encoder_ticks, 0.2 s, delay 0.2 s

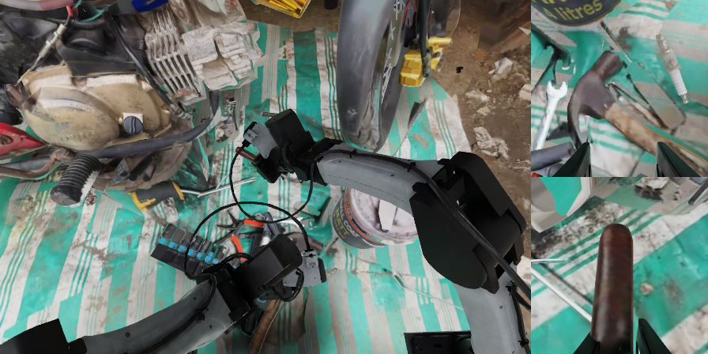R joints 38 140 97 -8 -12 -11, 442 79 90, 35 53 -78, 80 -59 -4, 20. L joints -56 97 32 9 5 26, 181 12 107, 24 -52 -82, -97 -16 -18, 42. Camera 133 76 715, 39 -2 -92, -3 -100 1
2483,3646,3148,1953,1917,1924,20,1409,3147,2417,2150,2106,2345,42

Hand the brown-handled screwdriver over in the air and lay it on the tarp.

2505,3802,3355,1965,2078,1999,0,1295,3245,2528,2084,2021,2079,37
